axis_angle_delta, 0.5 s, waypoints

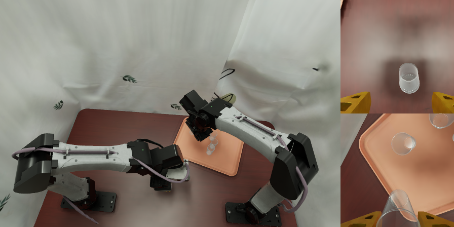R 276 -81 144, 32 6 -95, -74 -61 -28, 30. L 90 16 100, 7 -32 -94, -100 -5 -6, 52. Camera -138 4 871, 55 3 -83, 8 -100 2

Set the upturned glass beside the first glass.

right position: -2.0 1.1 2.0; rotation: 0.70 -0.35 0.63 25.1; gripper: 2.9
left position: 2.6 1.8 3.0; rotation: -1.00 -0.02 0.01 20.8; gripper: 5.2
